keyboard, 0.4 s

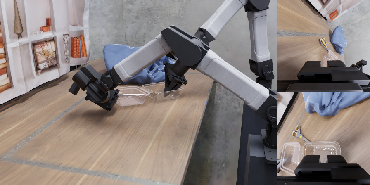R 105 403 1271, -57 77 26, 79 45 42, 0. L -90 393 1157, -1 33 94, 51 -81 29, 0. Camera 419, 0 30 95, 100 1 0

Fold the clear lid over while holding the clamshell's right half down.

R> f1 L> d4 r26 w2 z14
